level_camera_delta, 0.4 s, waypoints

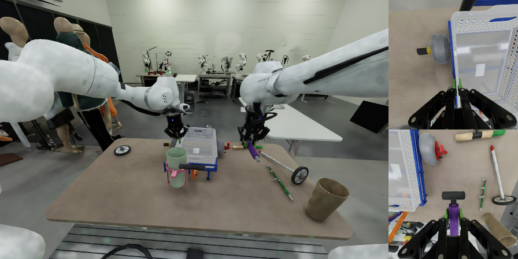R 260 367 548, 0 100 0, 100 0 1, 26. L -80 434 673, 13 99 -1, 99 -13 -7, 7. Camera 571, 1 47 88, 100 -1 0

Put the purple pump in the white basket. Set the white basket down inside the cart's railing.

R500500500500500500474 L501501501500500501524
